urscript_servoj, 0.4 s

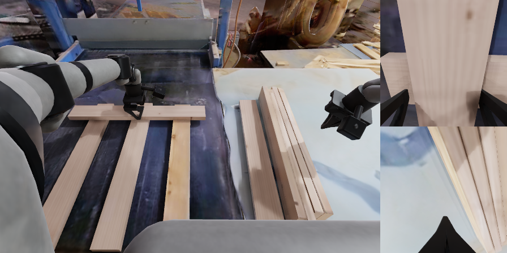R joints -67 75 -68 -89 -32 -50 -38, 453 -332 117, 18 21 -96, 48 83 27, 0. L joints -63 27 -62 -49 -9 11 -66, 624 257 25, 7 0 -100, -100 -1 -7, 77. Torso joints 709. Base. Camera 64 60 505, 70 0 -71, 0 -100 0
servoj([-1.1615, 1.3173, -1.1949, -1.5460, -0.5577, -0.8735, -0.6626]) # right
rq_move(255) # right
servoj([-1.0932, 0.4690, -1.0864, -0.8599, -0.1620, 0.1990, -1.1510]) # left
rq_move(37) # left
set_torso([0.709])
set_base([0.000, 0.000, 0.0000])

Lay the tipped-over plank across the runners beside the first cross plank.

servoj([-1.1609, 1.3176, -1.1949, -1.5427, -0.5580, -0.8768, -0.6622]) # right
servoj([-1.1279, 0.4944, -1.1201, -0.9115, -0.1274, 0.2237, -1.1731]) # left
rq_move(33) # left
set_base([0.000, 0.000, -0.0001])
